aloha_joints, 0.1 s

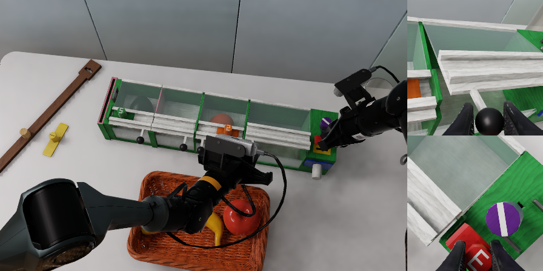R joints -1 110 -82 20 59 -50, 410 -255 147, 14 35 -93, 65 -74 -18, 17. L joints -57 125 -61 -42 -38 -1, 360 -94 130, 75 -49 -45, -33 -86 40, 18. Camera 20 -35 939, 41 5 -91, 12 -99 0
[-0.994, 2.188, -1.067, -0.737, -0.657, -0.014, 0.18, -0.017, 1.925, -1.431, 0.353, 1.031, -0.881, 0.17]

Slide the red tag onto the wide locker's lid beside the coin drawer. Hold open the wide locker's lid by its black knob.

[-0.994, 2.188, -1.067, -0.737, -0.657, -0.014, 0.11, -0.001, 1.920, -1.420, 0.356, 1.019, -0.867, 0.10]
